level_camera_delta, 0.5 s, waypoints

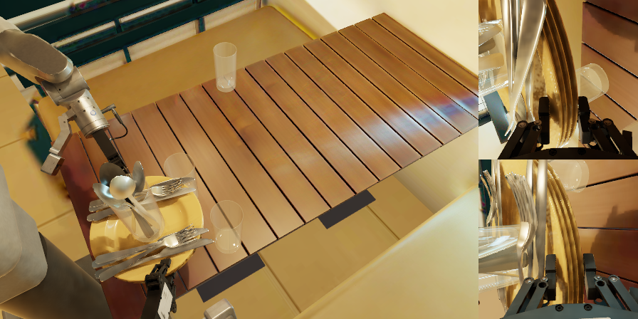R -130 661 205, 2 47 88, 25 85 -46, 21. L -232 664 393, 52 52 -68, -23 85 47, 21. Camera 847, 1 82 57, 100 -1 0

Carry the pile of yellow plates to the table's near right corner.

R458604507500510503479 L480599512499511501479
